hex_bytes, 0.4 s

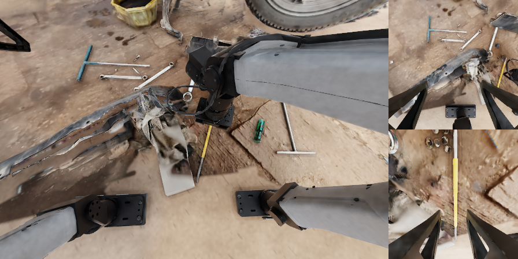R 63 398 164, -1 100 1, 96 1 -28, 47. L -297 130 172, -3 89 45, 100 1 5, 98. Camera 476, 2 94 33, 100 -2 0

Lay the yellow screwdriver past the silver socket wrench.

8007FF802800800800877800800800800800800000
